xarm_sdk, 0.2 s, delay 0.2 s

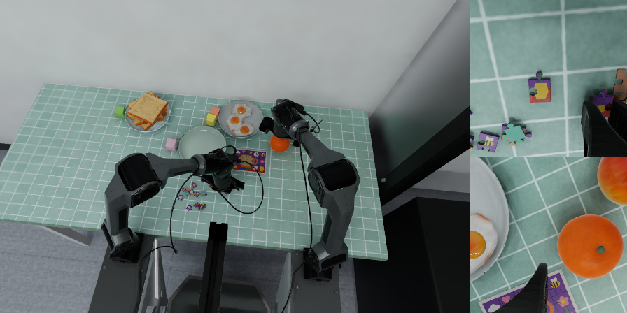R 404 -168 101, 23 -10 -97, -40 -92 0, 99. L 214 21 16, 0 0 -100, -10 -100 0, 14. Camera -153 -37 979, 46 3 -89, 9 -100 2
right.set_servo_cartesian([403.8, -167.7, 100.7, 180.0, -14.6, -23.4])
right.set_gripper_position(841)
left.set_servo_cartesian([213.9, 21.4, 16.0, 180.0, 0.3, -5.6])
left.set_gripper_position(122)

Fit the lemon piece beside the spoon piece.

right.set_gripper_position(850)
left.set_servo_cartesian([213.6, 21.9, 15.3, 180.0, 0.3, -5.6])
left.set_gripper_position(162)
